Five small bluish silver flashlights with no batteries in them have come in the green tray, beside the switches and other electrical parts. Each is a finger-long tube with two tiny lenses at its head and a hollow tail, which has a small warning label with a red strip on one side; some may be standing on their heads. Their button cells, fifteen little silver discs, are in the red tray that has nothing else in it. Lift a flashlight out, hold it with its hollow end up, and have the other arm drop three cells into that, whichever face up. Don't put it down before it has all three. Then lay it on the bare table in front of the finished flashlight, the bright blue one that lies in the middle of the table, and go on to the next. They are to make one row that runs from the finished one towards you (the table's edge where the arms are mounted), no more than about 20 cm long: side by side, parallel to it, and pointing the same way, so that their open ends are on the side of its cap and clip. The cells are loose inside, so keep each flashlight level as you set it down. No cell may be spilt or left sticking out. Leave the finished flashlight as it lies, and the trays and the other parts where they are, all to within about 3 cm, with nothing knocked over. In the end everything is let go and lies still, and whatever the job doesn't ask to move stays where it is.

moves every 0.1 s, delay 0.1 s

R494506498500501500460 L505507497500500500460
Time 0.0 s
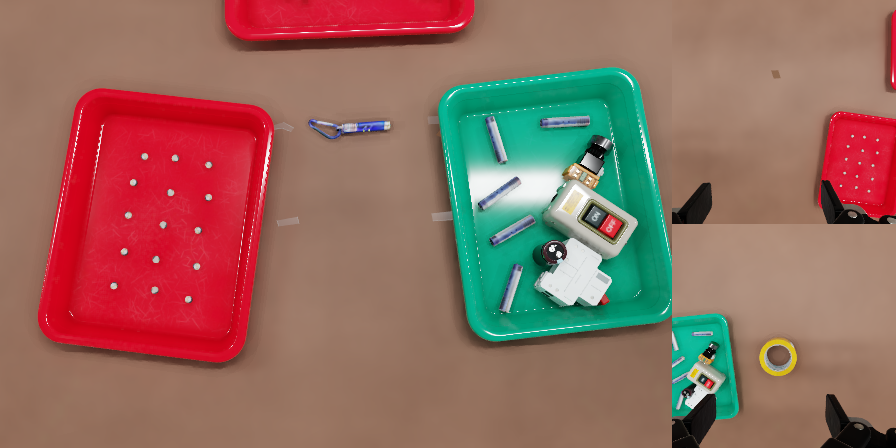C583 R634610304499600502600501499089e628547184 L367600306499600508600500502089e364548183

R487512497500502500460 L511514494500500500460
R471527494500506500460 L524531486500500500460
R457539491501510500460 L537544478501500500460
R443551486501515500470 L548558468501500500469
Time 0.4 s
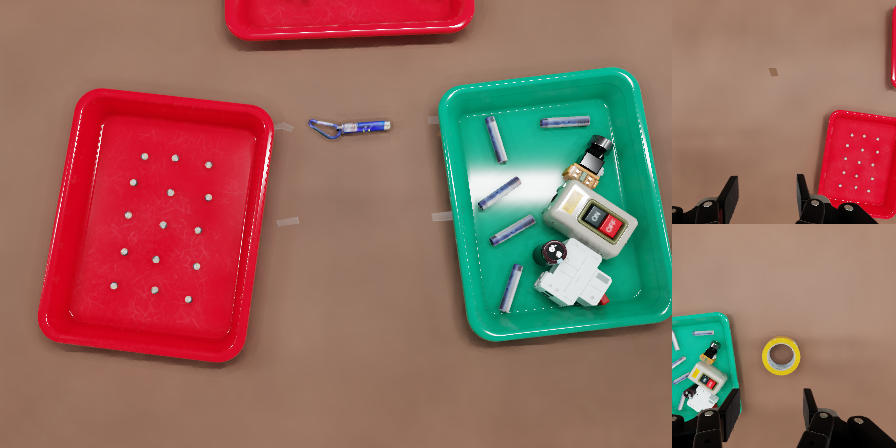C583 R630615304499600501600501497052e627547184 L370605306499600507600500502049e365547182

R436558481501518500477 L555565459501500500475
R433560477501521500491 L557568453501500500492
R434560475501523500500 L556568452
R435558475502524500500 L555567452501499499500
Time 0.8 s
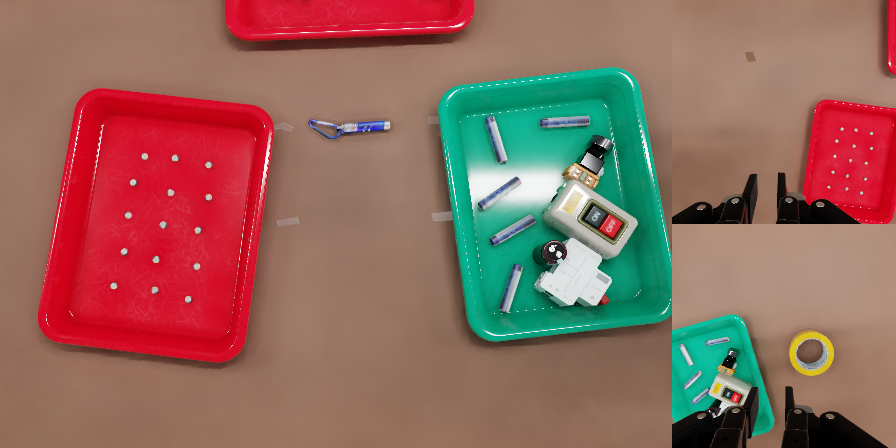C583 R610634301500600499598500479025e625547183 L387625298499600506600501501021e367547177

R437558476502525500500 L554567454500499499500
R437558478502526500500 L553566456
R436560481501526501500 L553566458499500499500
R436562484500526501500 L554566459
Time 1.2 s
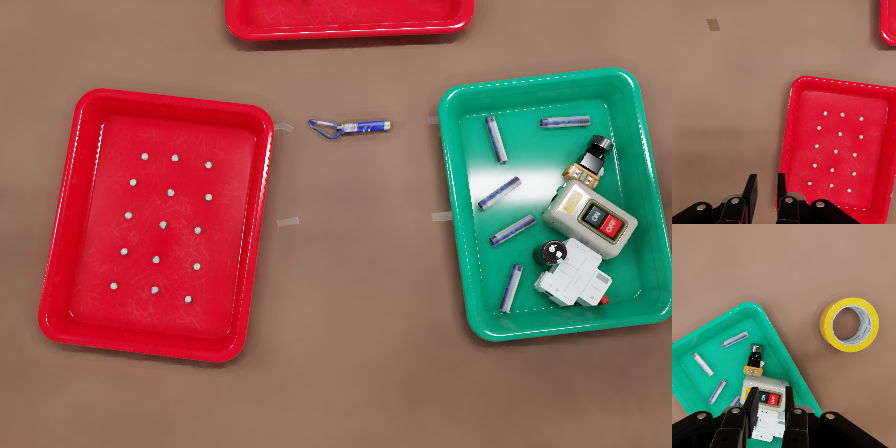C583 R590652293500600500590500456025e622547184 L404647286499600505600501501021e370546174

R435564486500526501500 L555568462498500498500
R435565488500525500500 L557570464
R435566489500524500500 L558572466497500498500
R437567490500522499500 L558573467
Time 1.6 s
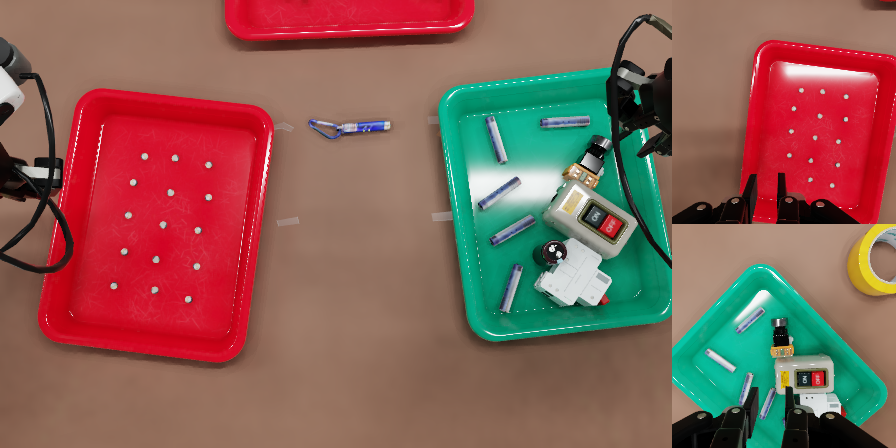C583 R569671287499600499575500434025e617550192 L420667274499600503600501500021e373547177

R439568491501520499500 L558573468
R450568495501516499500 L554573471499501500500
R459567499501514500500 L552572472
R474557505501509500500 L540565480
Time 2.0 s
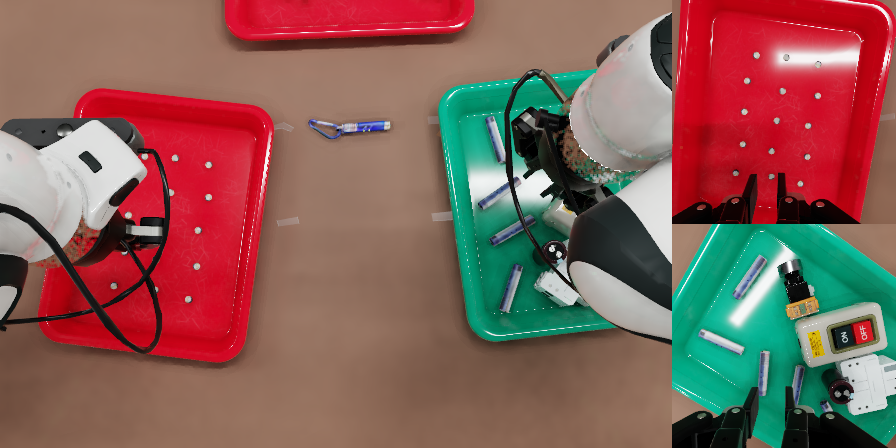C583 R552692281499600498561499421025e610556204 L437689264501600501600499501021e378551190

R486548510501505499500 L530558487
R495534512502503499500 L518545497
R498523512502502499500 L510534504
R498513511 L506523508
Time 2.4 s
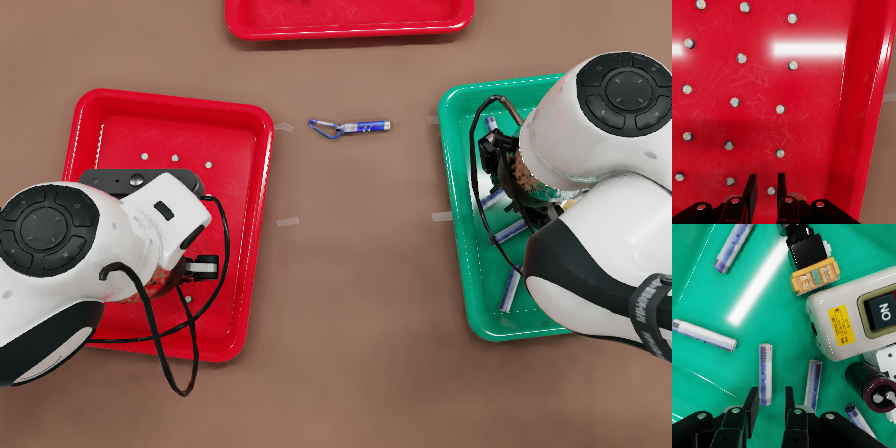C583 R547707280499600497556499417025e606563214 L446707257501600499600499500021e384558202

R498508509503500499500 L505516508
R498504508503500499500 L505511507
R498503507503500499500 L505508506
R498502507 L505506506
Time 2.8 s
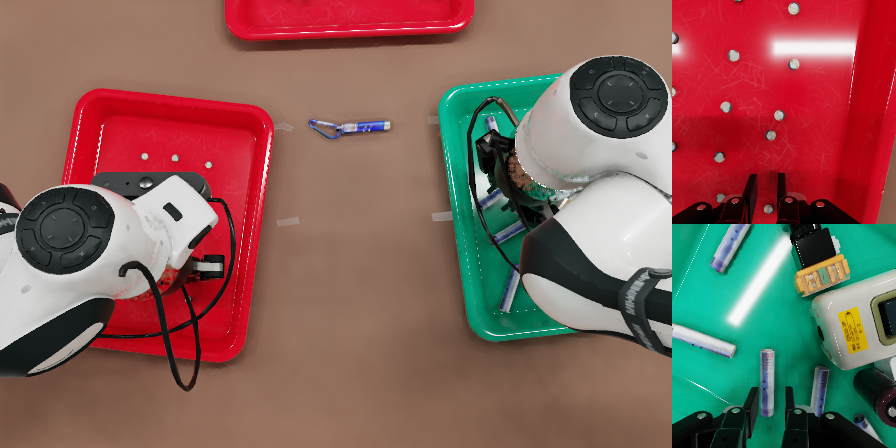C583 R547710281498600497556499417025e605564216 L446712257501600499600499501021e386561207

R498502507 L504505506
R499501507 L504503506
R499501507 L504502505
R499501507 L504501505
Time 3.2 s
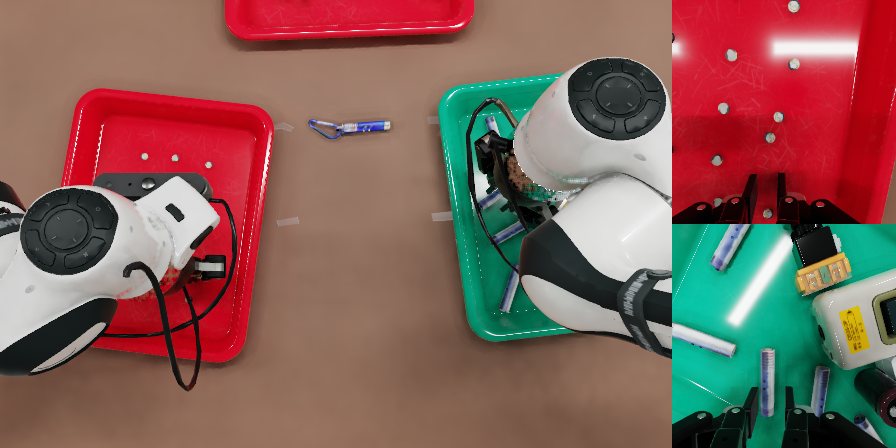C583 R547710281498600497556499417025e604565216 L446713258501600499600499500021e386562207

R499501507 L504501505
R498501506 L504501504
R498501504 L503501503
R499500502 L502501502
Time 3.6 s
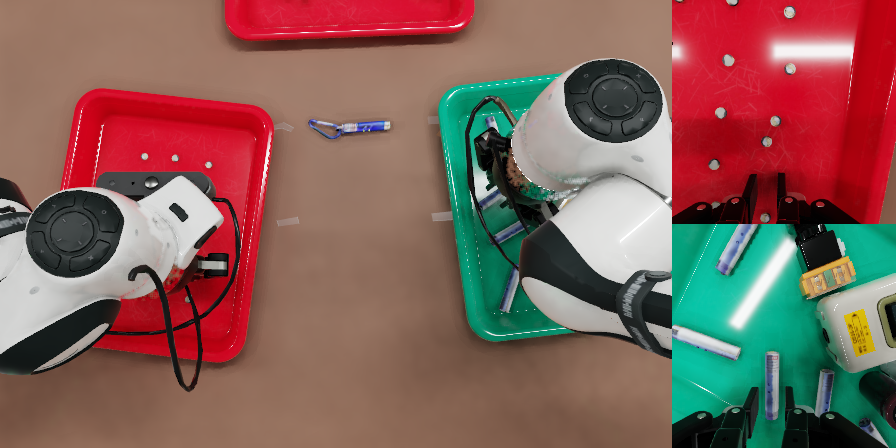C583 R547710282499600499556500417025e604565216 L447714259500600501600500500021e387562207

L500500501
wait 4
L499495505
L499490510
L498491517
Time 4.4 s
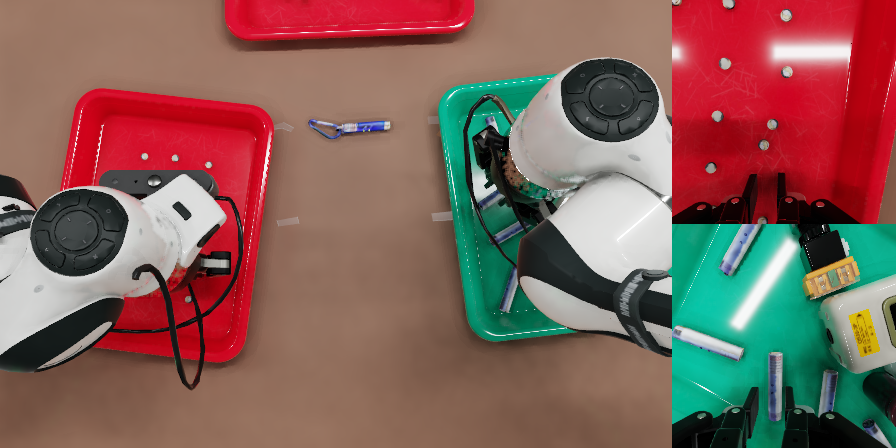C583 R547711283499600500556500417025e604565216 L447714259500600501600500500021e387562208

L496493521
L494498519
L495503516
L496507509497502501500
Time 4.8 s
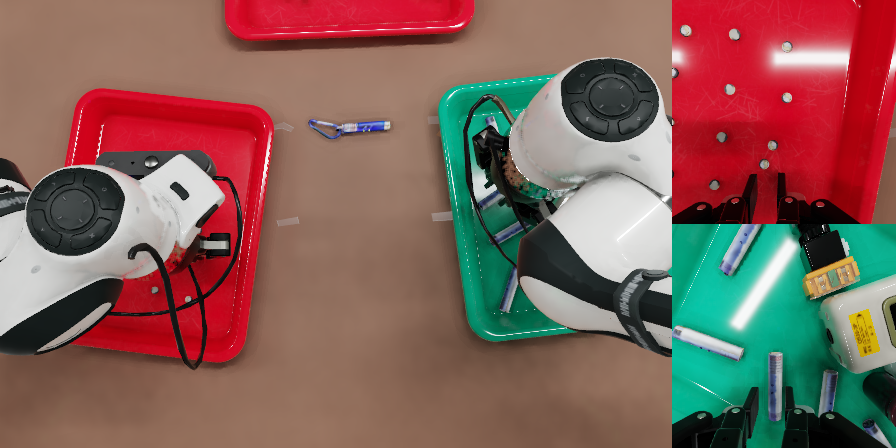C583 R547711283499600500556500417025e604565216 L447711265501600503600499502021e387562208

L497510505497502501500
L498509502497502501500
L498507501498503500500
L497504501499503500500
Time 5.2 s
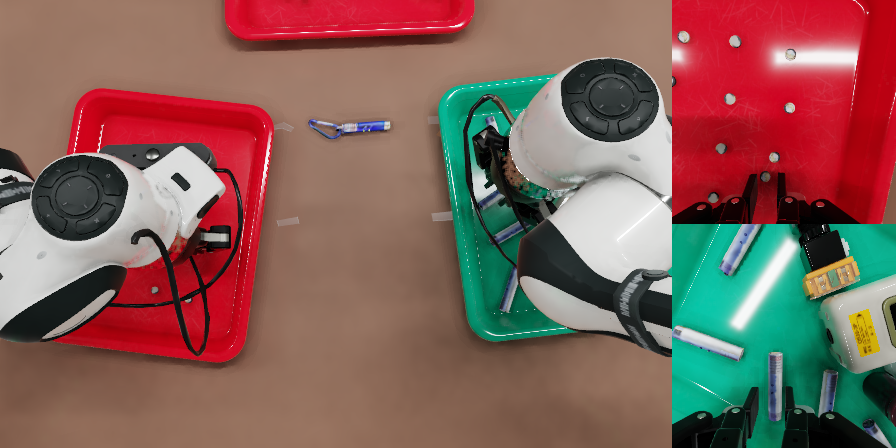C583 R547711283499600500556500417025e604565216 L447714266500600502600500502021e387564210

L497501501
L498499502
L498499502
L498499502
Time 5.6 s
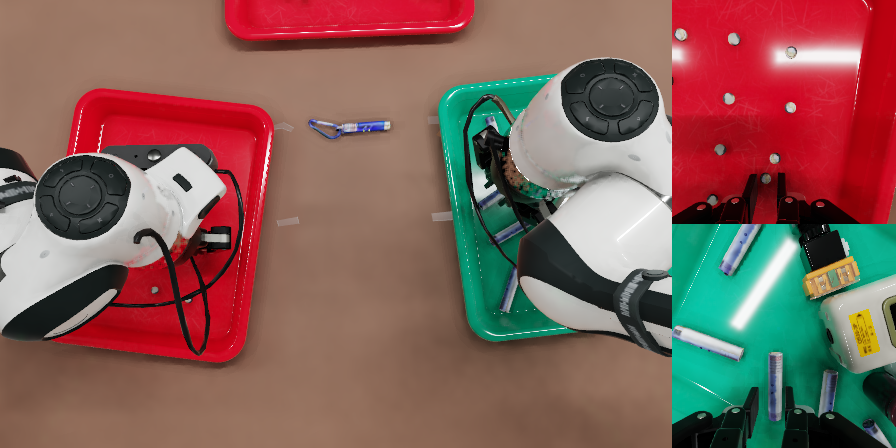C583 R547711283499600500556500417025e604565216 L447715266500600501600500502021e388565211

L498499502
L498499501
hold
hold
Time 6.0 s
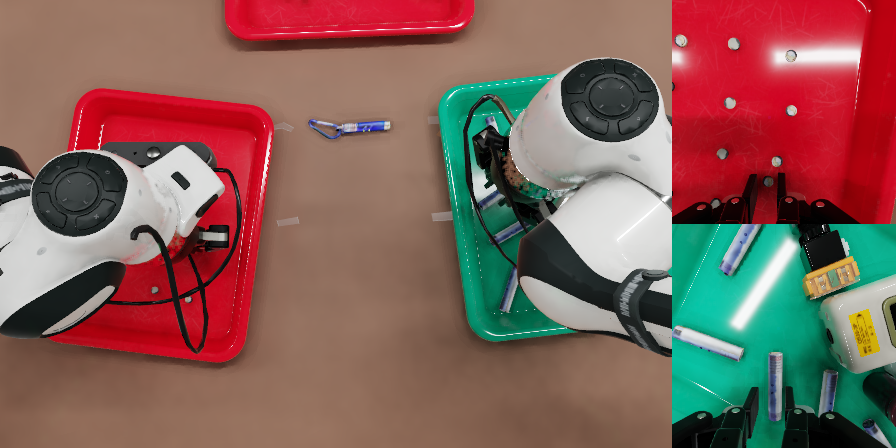C583 R547711283499600500556500417025e604565216 L446714267500600501600500500021e387565211

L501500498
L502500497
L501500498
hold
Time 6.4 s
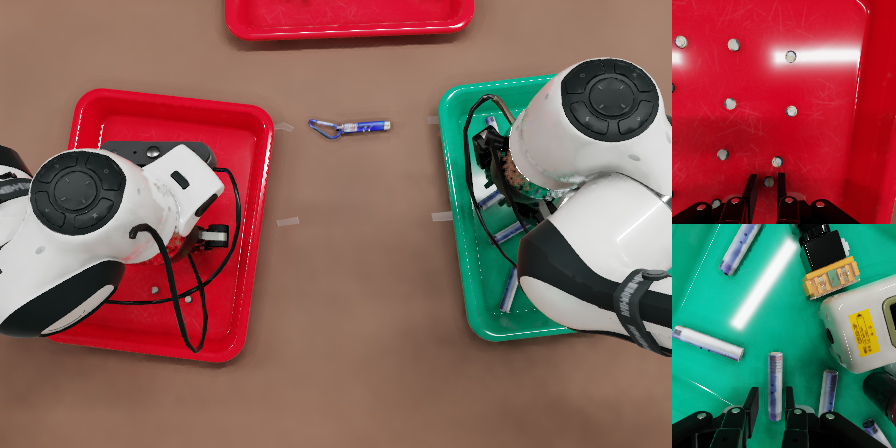C583 R547711283499600500556500417025e604565216 L446714267500600501600500499021e387565211

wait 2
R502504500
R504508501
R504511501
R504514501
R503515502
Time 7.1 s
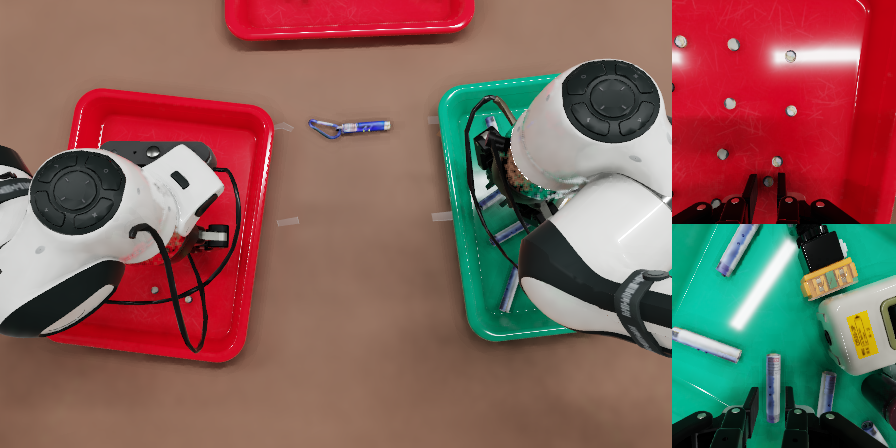C583 R547711283500600500556500417025e604565216 L446714267500600501600500499021e387565211

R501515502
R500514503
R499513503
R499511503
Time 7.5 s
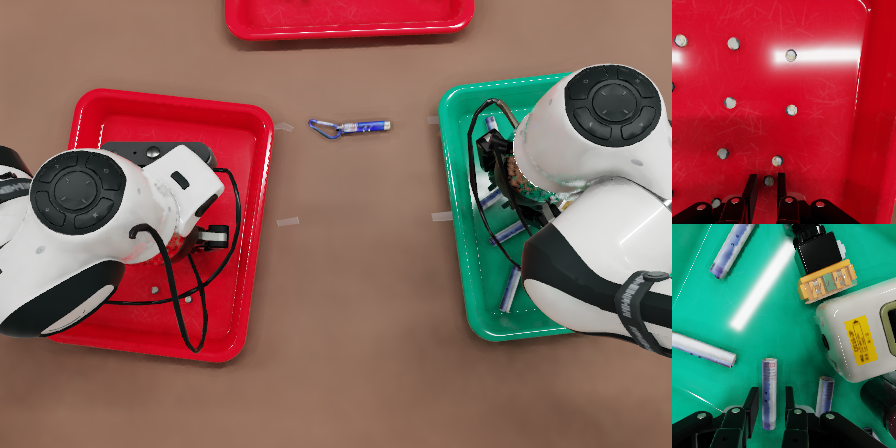C583 R548713282500600500556500417025e604566217 L446714267500600501600500499021e387565211

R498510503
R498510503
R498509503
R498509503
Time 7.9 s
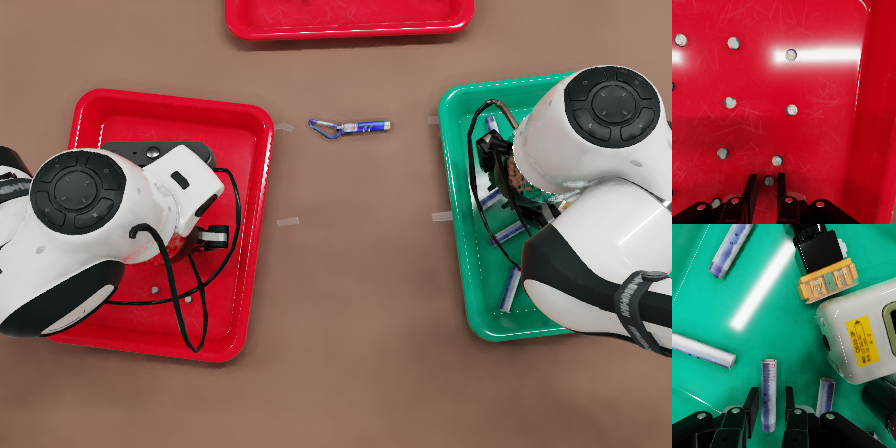C583 R548713282499600500556500417025e604566217 L446714267500600501600500500021e387565211

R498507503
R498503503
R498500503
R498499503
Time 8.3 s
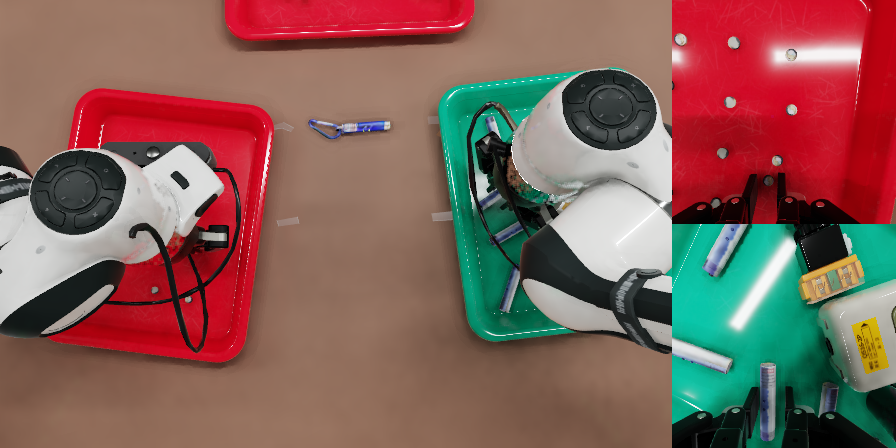C583 R548716283499600500556500417025e603567219 L446714267500600501600500500021e387565211

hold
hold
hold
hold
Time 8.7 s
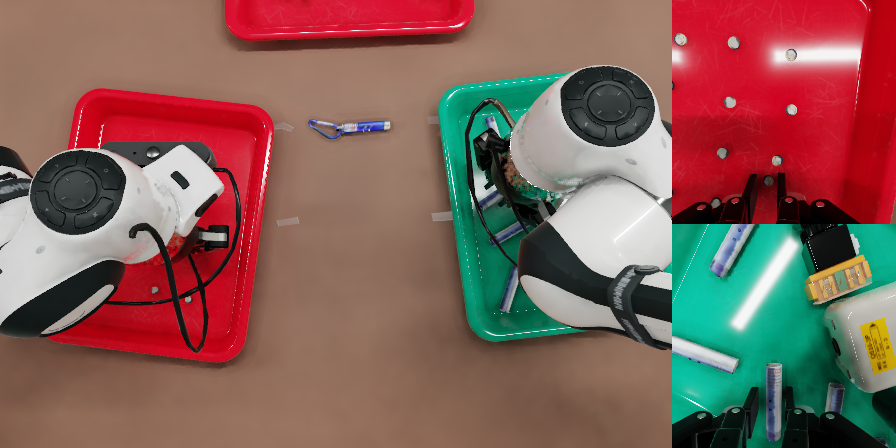C583 R547716283499600500556501417025e603568219 L446714267500600501600500500021e387565211

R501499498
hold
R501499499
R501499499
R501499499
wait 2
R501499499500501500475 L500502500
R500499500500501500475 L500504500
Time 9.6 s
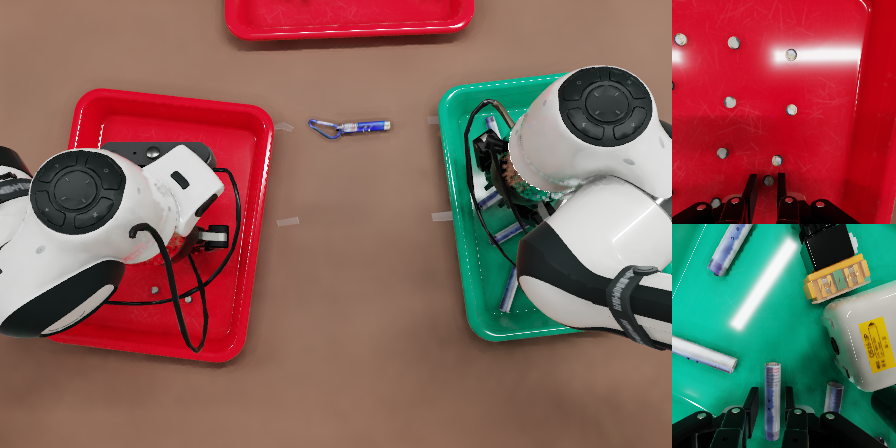C583 R548716283499600500556500417025e603568219 L446714267500600501600500500021e387565211

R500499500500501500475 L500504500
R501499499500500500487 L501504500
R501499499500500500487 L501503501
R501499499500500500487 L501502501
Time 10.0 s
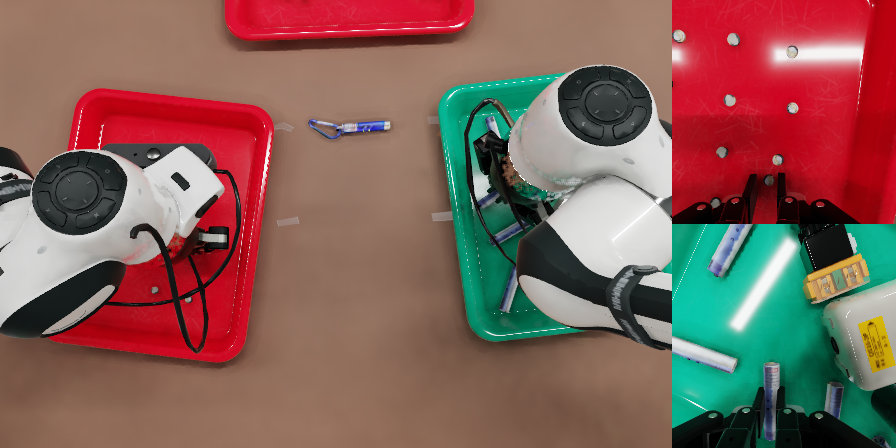C583 R548715283499600500555500417013e603568219 L446715266500600500600500500021e387565212

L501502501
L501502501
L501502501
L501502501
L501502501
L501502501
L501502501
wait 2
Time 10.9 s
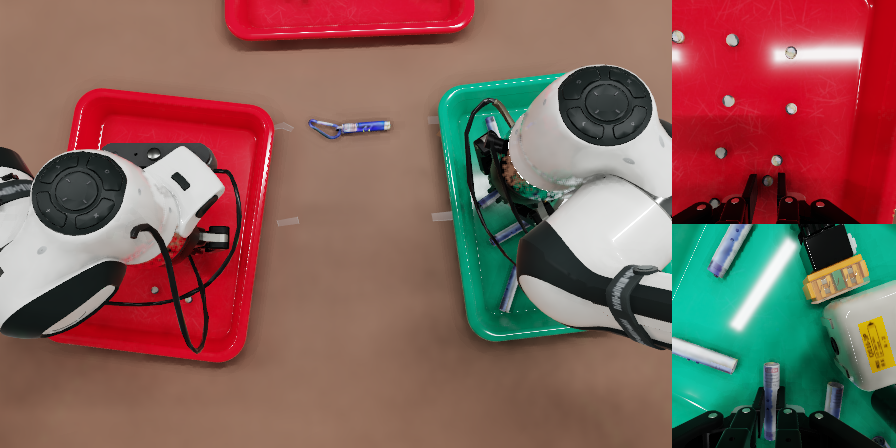C583 R548715283499600500555500417013e603568219 L446715267500600501600500500021e387565212

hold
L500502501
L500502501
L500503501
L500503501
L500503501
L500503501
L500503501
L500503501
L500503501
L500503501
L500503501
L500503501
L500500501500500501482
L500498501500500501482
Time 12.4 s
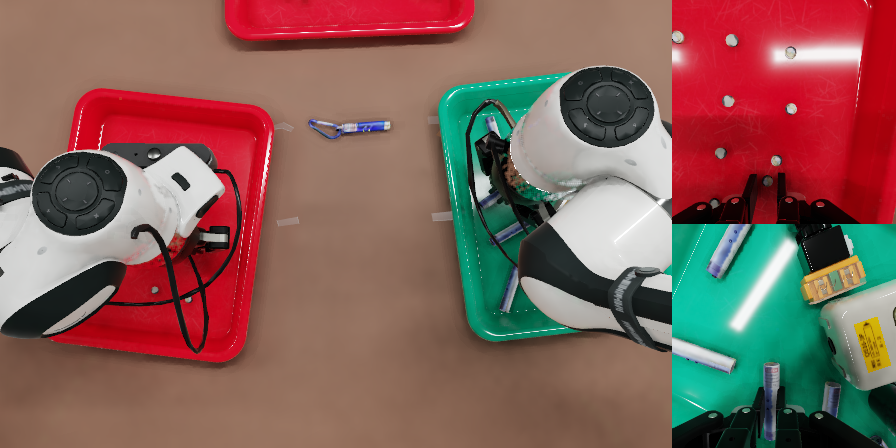C583 R548715283499600500555500417013e603567219 L446715267500600501600500500020e387565212

L500498500500500501484
L500498500500500501495
L500498500500500501495
L500498500500500501495
L500498500
L500498500
L499498501
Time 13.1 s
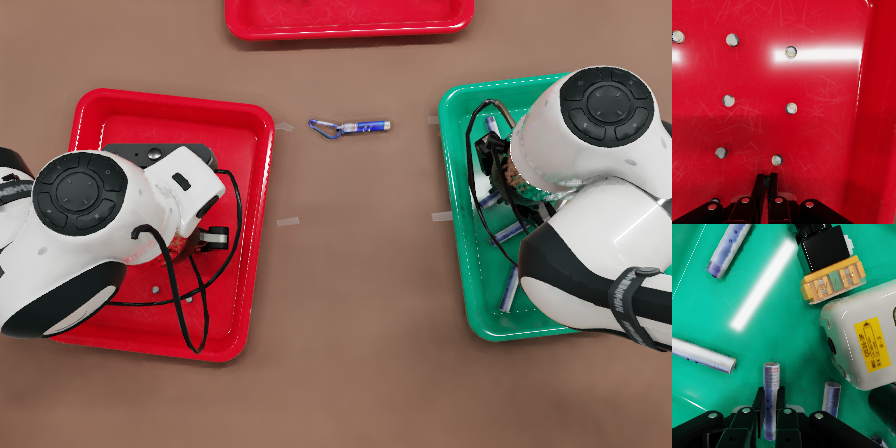C583 R548715283499600500555500417013e603567219 L447715267500600501600500500008e387565212

L499498501
L499498501
L499498501
L499498502
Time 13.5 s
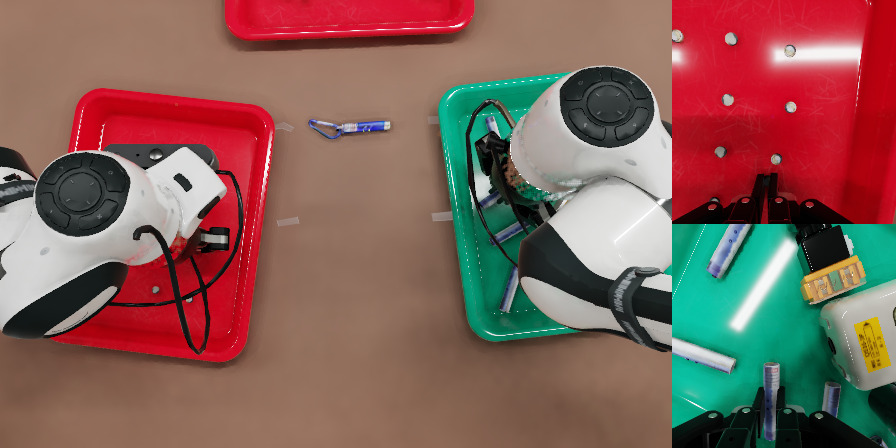C583 R548715283499600500555500417013e603567219 L447715266500600501600500499008e388565212

L499498501
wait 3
R499492500
R499483500
R499464500
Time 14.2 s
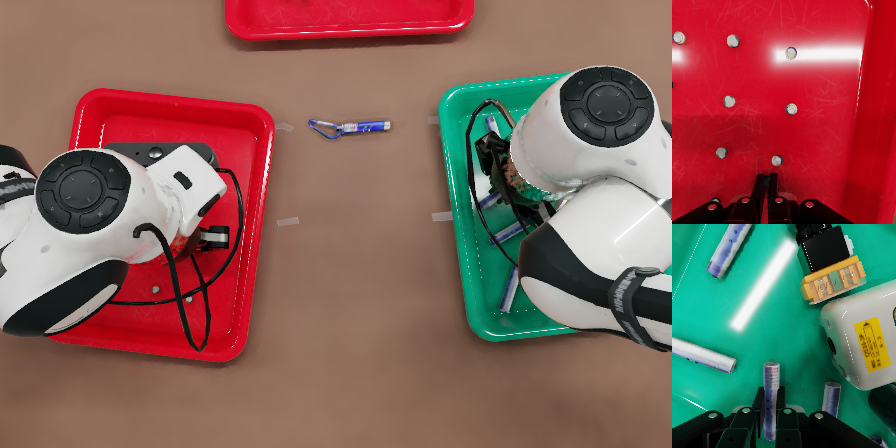C583 R548715283499600500555500417013e603567218 L447715267500600501600500500008e388565212

R499447498500499499490
R493435492506493491490
R487429487511487484490
R474437475520480477490
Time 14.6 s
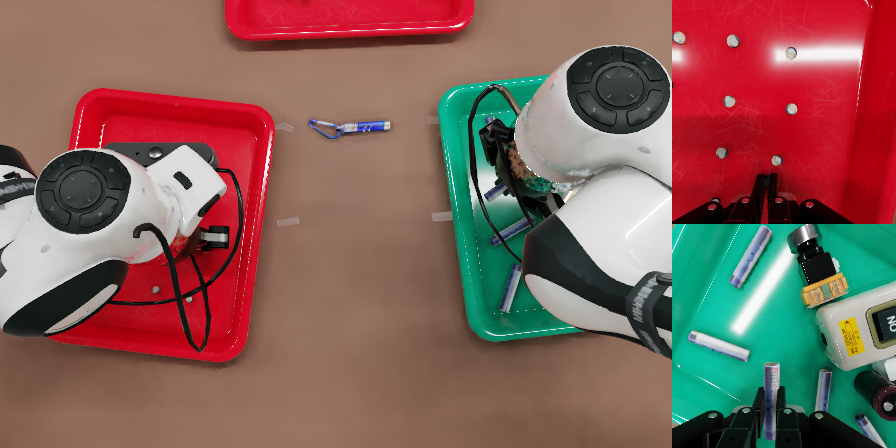C583 R547702283503600502558500418013e604562211 L447715267500600501600500500008e388565212

R465447467526477472490
R458465462531476472490
R456479462533475472490
R456488466535474475490 L499491500
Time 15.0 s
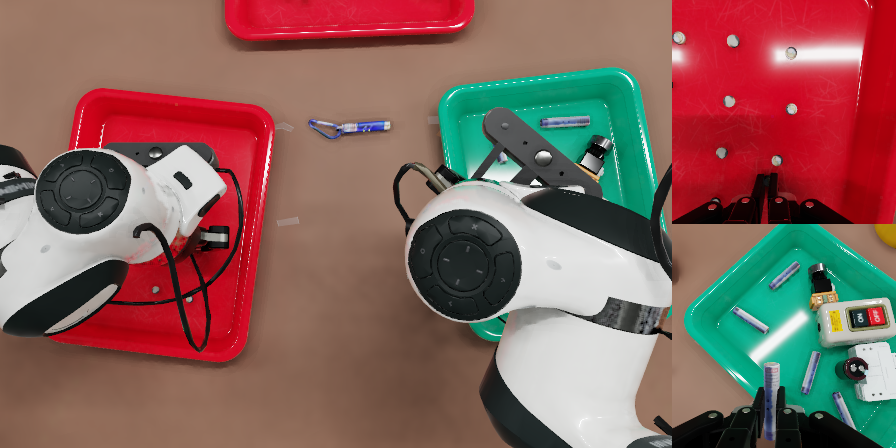C583 R536686272526591531576500435013e599556197 L447715267500600501600500500008e387565211

R456491471537474477490 L500482500
R452494473538474481490 L505463496
R448497472539474483490 L511446491
R442501471540474486490 L526433480
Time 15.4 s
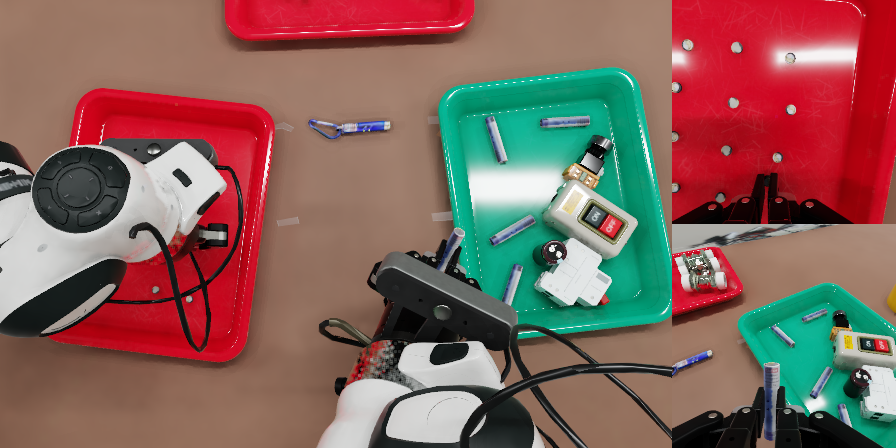C583 R524680260532564570591500458013e589558189 L447710267498600501600502499008e387563208

R437504469541473489490 L537426470
R430513473540474492490 L546427463
R426522477538476495490 L551431460
R434529487530481498490 L554437459498499498493
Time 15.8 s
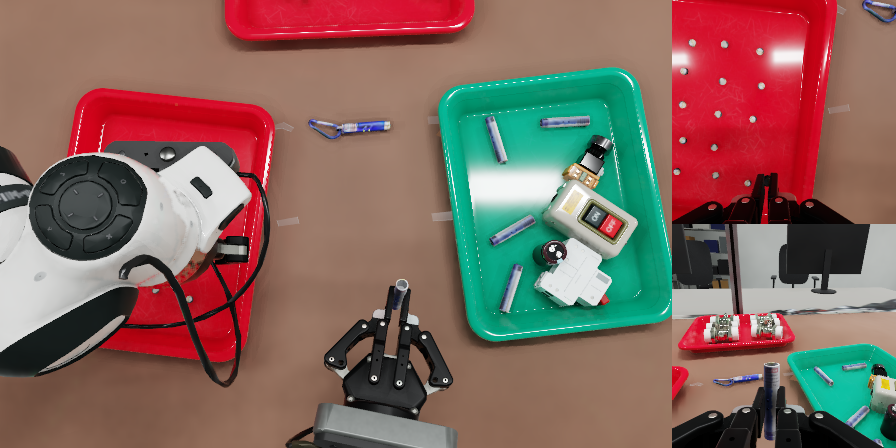C583 R510678249515525596599500485013e575567183 L457689260498600502600502499008e385555196

R443534496522486500490 L556442460497499497493
R457530504514492501490 L553465468497499497493
R466523508508495502490 L549487475497499497493
R473516507504497502490 L538509485496499498493
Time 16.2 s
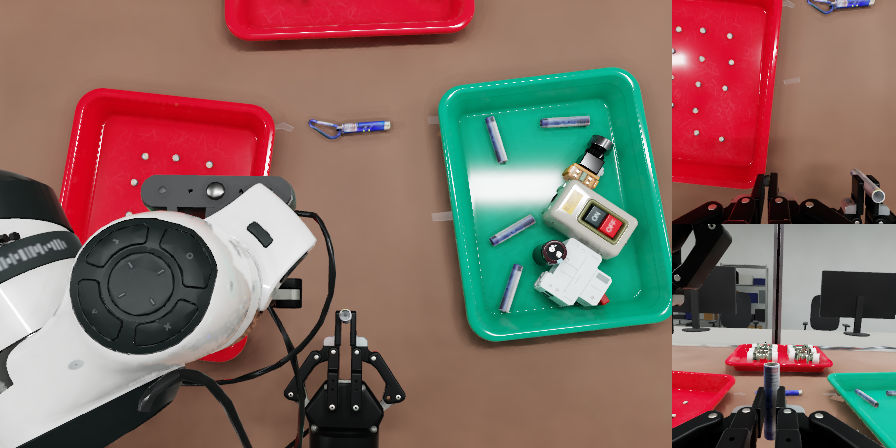C583 R497685245502503600600499498013e560581179 L472672249498600504600502499008e385552187

R478511505502497502490 L529523492496499498493
R482509503502497502490 L522527499496500499493
R484509502502497501490 L519527504496500498493
R486510502502497500490 L518522506497500498493
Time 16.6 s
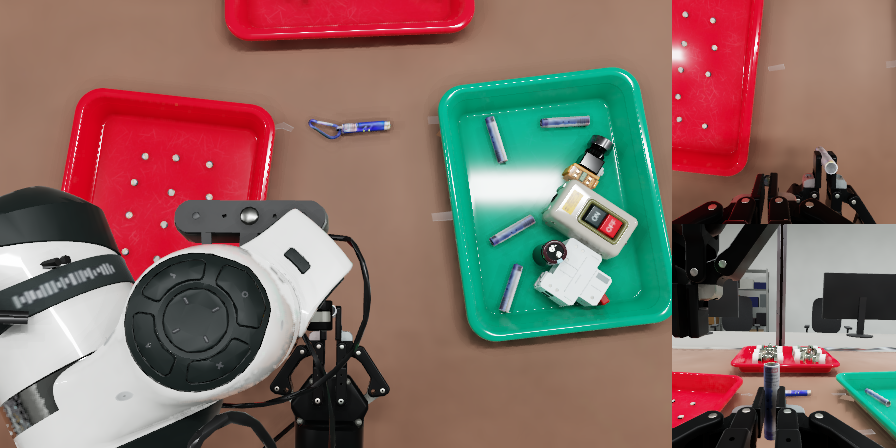C583 R494687246502502600600501498013e558585180 L478674244498600503600502500008e388553188

R488510501502497500490 L516517506
R488510501502497500490 L515513506
R489509501502497500490 L514511505
R488509502e494513508 L513509505
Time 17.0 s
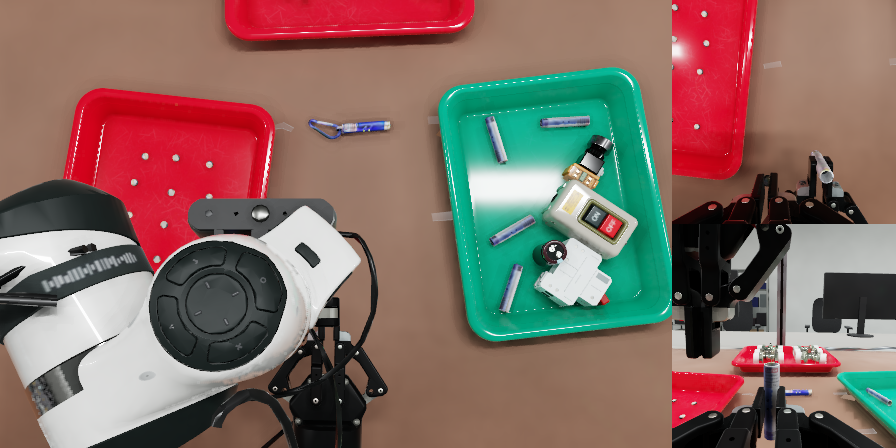C583 R493687246501502600600501499013e557586180 L479677245498600501600502500008e389555192

R491509502e495512508 L512508504
R495508501 L512508504
R498506501 L512508505
R500502501 L510507504
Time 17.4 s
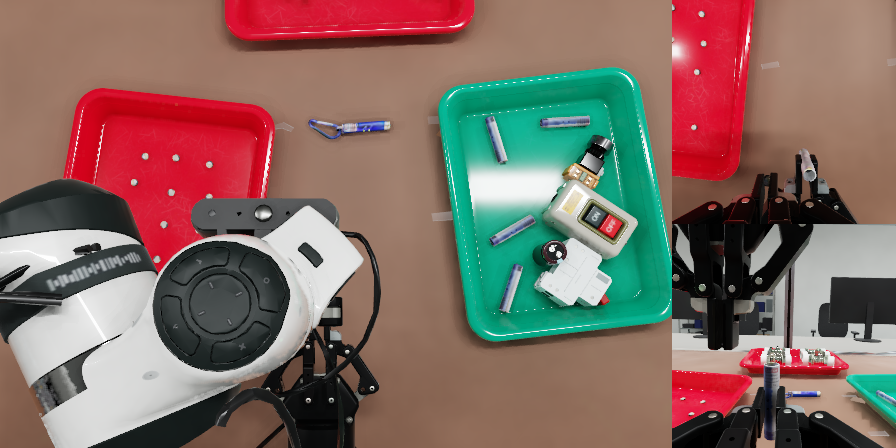C583 R490689246499499600600500501013e556589180 L480678245499600501600501500008e390555192

R501499502 L507506503
R502498502 L504504502
R502498501
R502497499 L500498500
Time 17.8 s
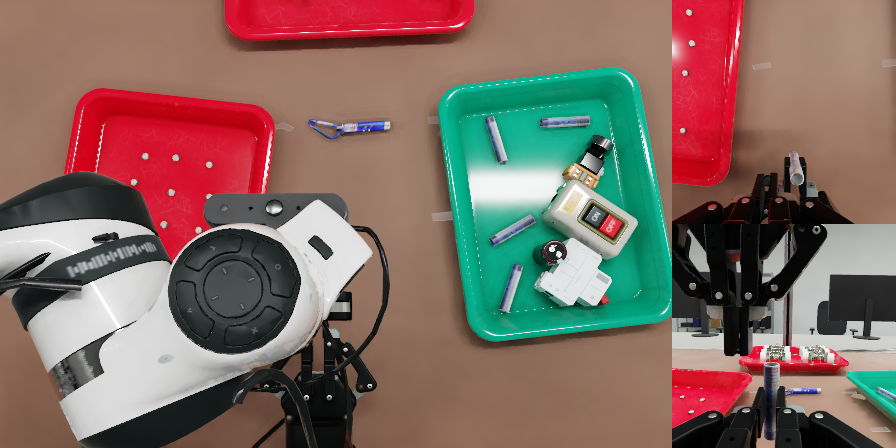C583 R490690247500500600600501500013e556590182 L483680246500600500600500500008e391557195

R501497498 L499497499
R501497498 L498497499
R501497499 L497497499
R502497499 L497497499
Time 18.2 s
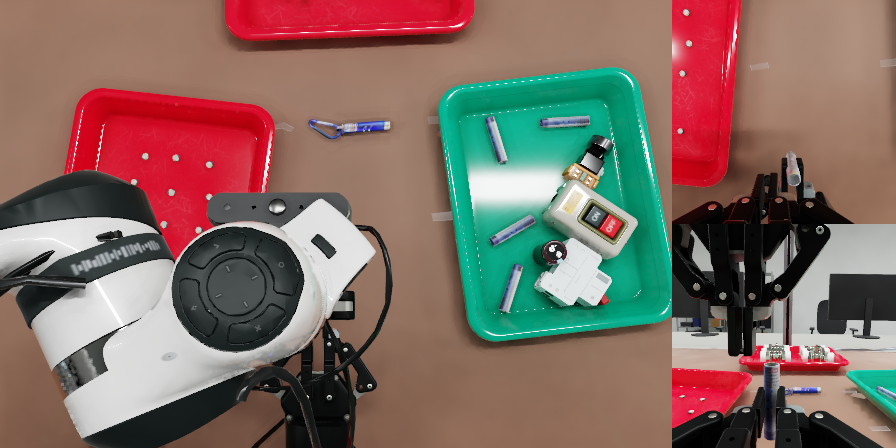C583 R490690247499500600600501501013e556590182 L483680246500600500600500500008e391557195

R502497499 L497497499
R502497499 L497497499
R502498499 L497497499
R502499499 L497498499
L496498499
L496499499
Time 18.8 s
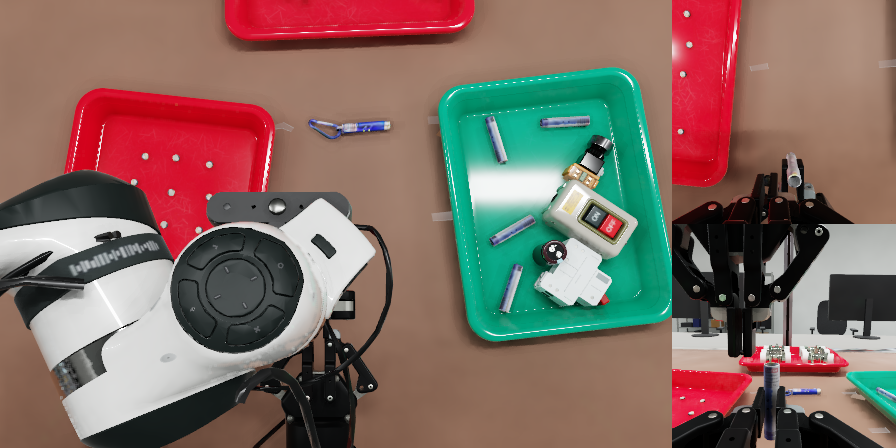C583 R490689247499500600600501501013e556589182 L483680246500600500600500500008e391557195

L496500498
L496501498
L497502498
L497501499
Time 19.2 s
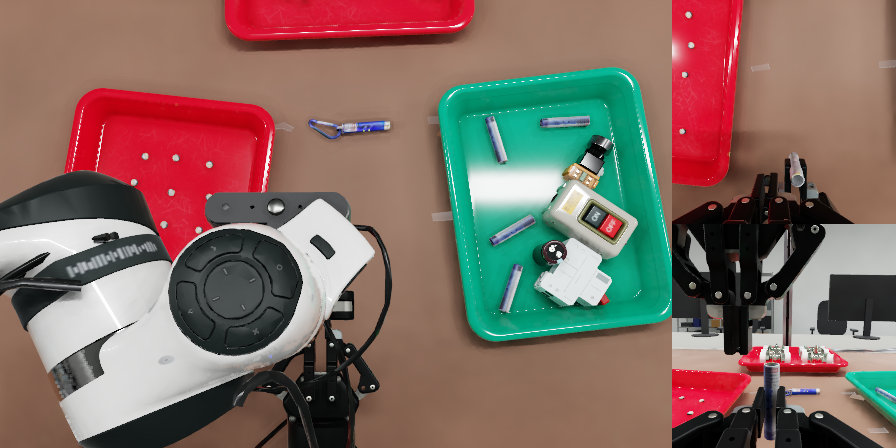C583 R491689247499500600600501501013e556589182 L483679246500600500600500500008e391556195

hold
hold
hold
hold
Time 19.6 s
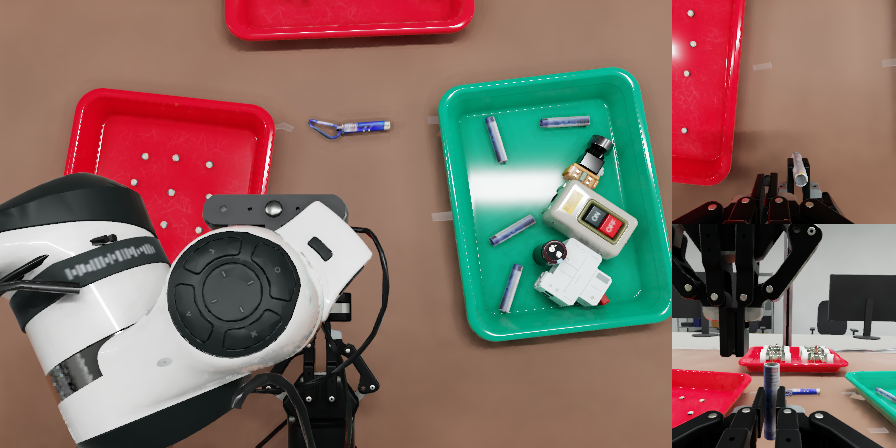C583 R490689247499500600600501501013e556589182 L482679246500600500600500500008e391556194

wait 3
L507500499
L514499497
L518500497
L523500496
L523502498
L522504499
L519506501
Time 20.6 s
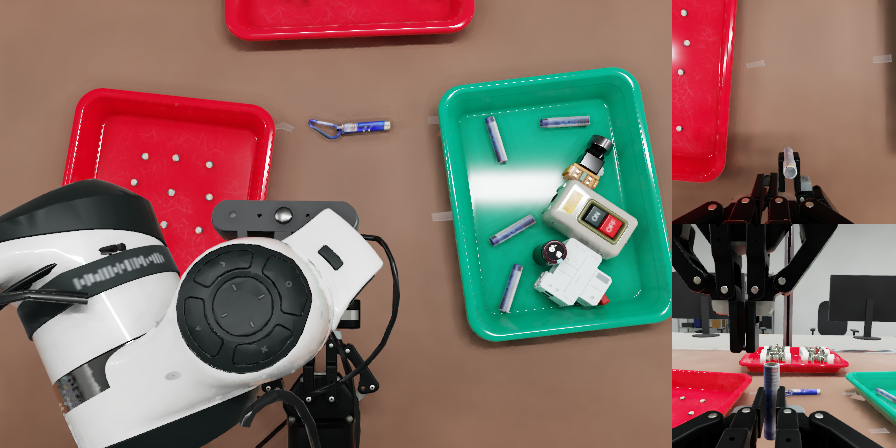C583 R490689247499500600600501501013e556589182 L485678244500600501600500499008e392556194

L517508502
L516508503
L514508504
L514507504
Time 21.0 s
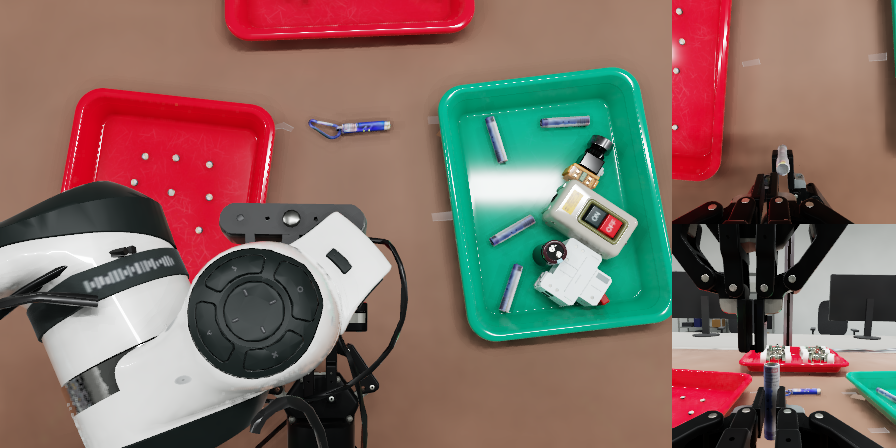C583 R490689247499500600600501501013e556589182 L486678244501600501600499499008e392557194

L513506503
L513506503
L512505503
L509505502
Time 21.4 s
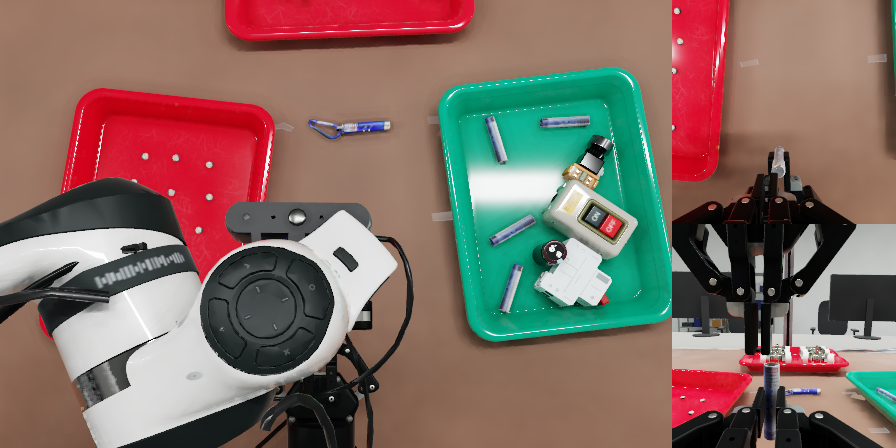C583 R490689247499500600600501501013e556589182 L488679244500600501600500500008e393558195

L505503502
L501500502
L499498501
L498496500
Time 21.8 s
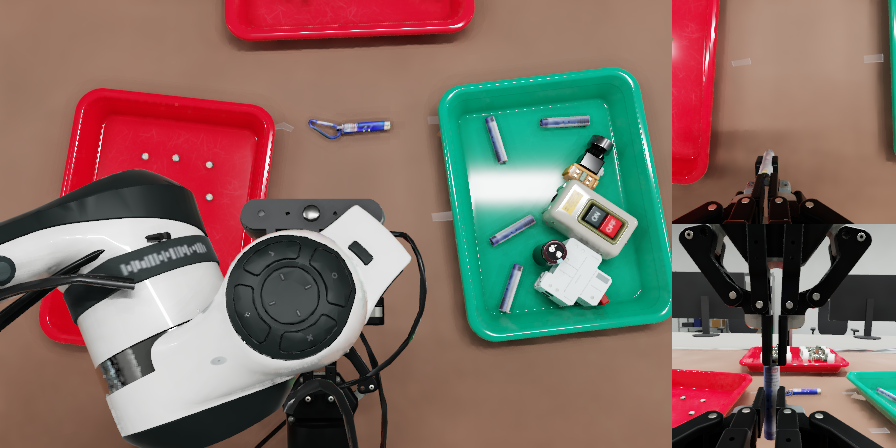C583 R490689247499500600600501501013e556589182 L490681245500600500600500500008e395560198

L497497499
L497497499
L497497499
L497497499
L497497499
L497498499
L497498499
L497499499
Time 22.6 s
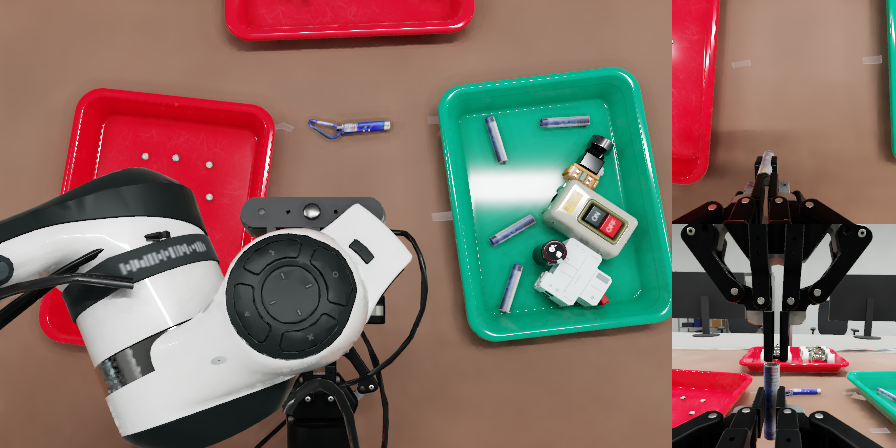C583 R490689247499500600600501501013e556589182 L490680245500600500600500500008e395560198

L497501499
L497501498
L497502499
L498501499
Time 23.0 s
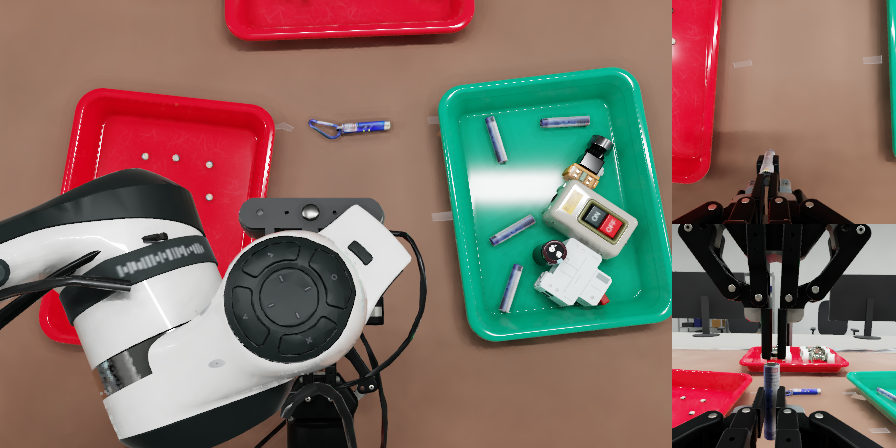C583 R490689247499500600600501501013e556589182 L490680245500600500600500500008e395559197

hold
hold
hold
L502500501
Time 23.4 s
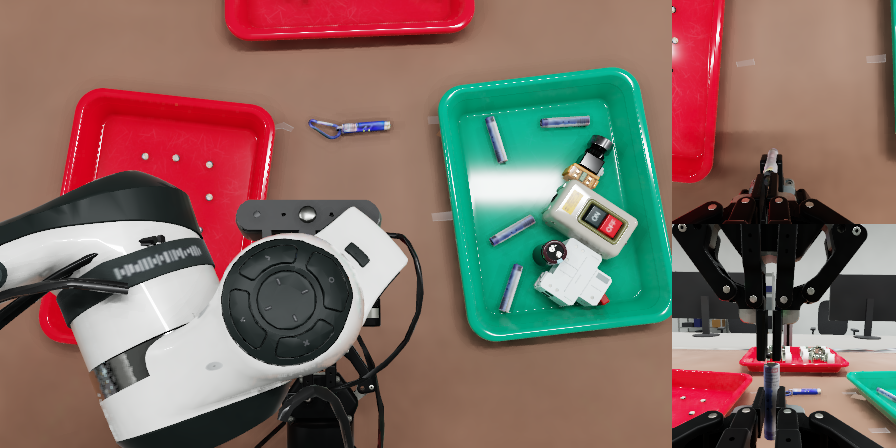C583 R490689247499500600600501501013e556589182 L489680245499600500600501500008e394559197

L502501500
hold
hold
hold
hold
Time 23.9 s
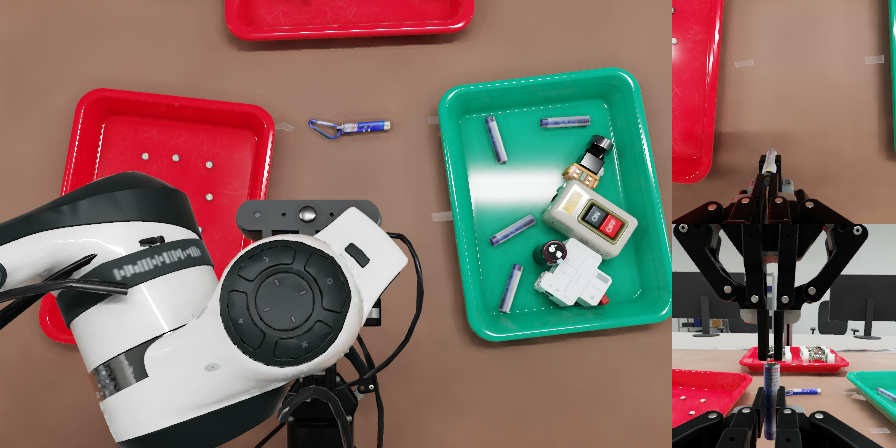C583 R490689247499500600600501501013e556589182 L489680245500600501600500500008e394559197

hold
L501500500500500500514
L501500500500500500512
L501500500500500500512
hold
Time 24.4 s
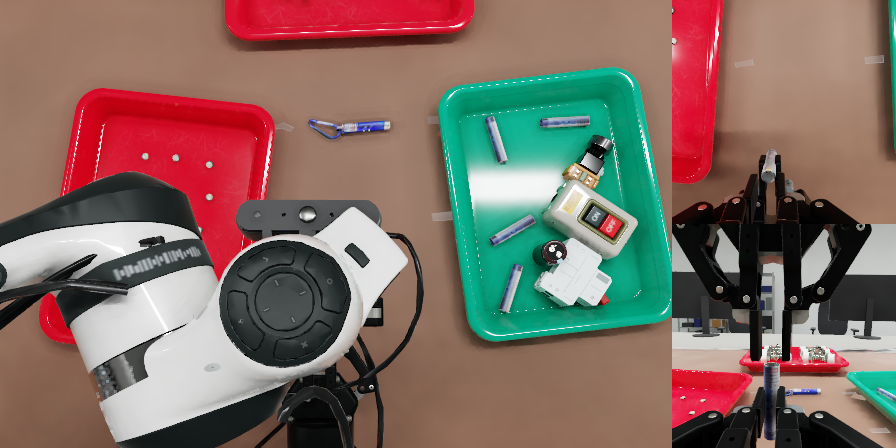C583 R490689247499500600600501501013e556589182 L490680245500600501600500500020e394559197

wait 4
L496493500
L492486501
L472486502
L453488503
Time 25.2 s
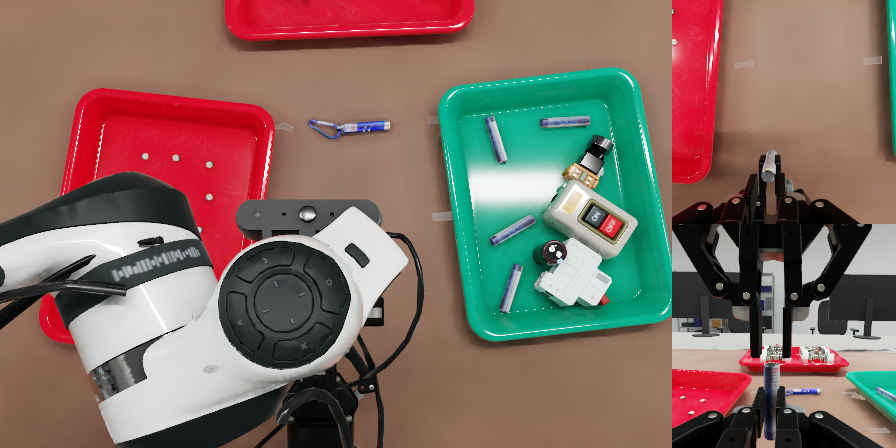C583 R490689247499500600600501501013e556589182 L489679245500600501600500500020e394558196

L432509504
L421529505
L417546504
L418555502
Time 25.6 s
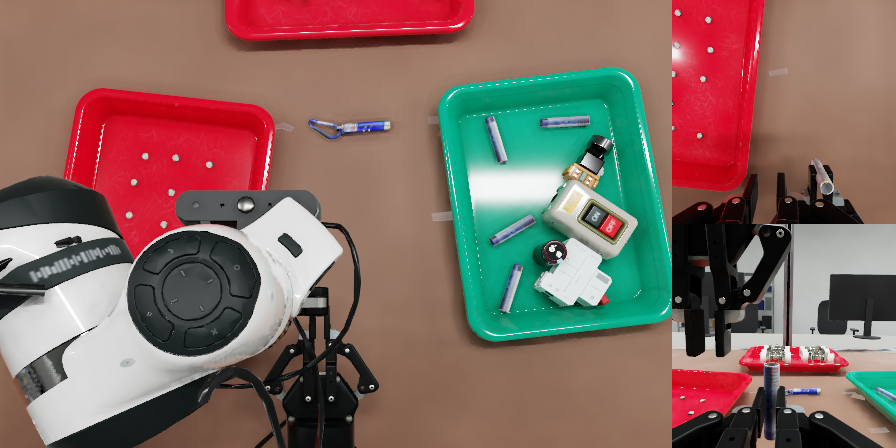C583 R490689247499500600600501501013e556589182 L473682248499600502600501501020e388554192

L428556500
L437553500
L455546500
L471542501
